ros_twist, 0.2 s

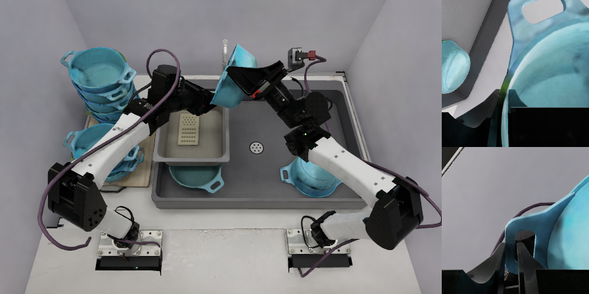R 294 -12 488, 56 69 46, 62 2 -78, 11. L 354 23 317, 60 -66 -46, 42 -23 88, 9. Camera -190 30 975, 50 -2 -87, -1 -100 2

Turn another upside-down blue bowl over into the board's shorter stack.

right_twist: {linear: {x: 0.000, y: 0.003, z: 0.003}, angular: {x: 0.00, y: 0.00, z: 0.00}}
right_gripper: {position: 0.000}
left_twist: {linear: {x: 0.004, y: 0.000, z: 0.005}, angular: {x: 0.00, y: -0.03, z: 0.03}}
left_gripper: {position: 0.000}
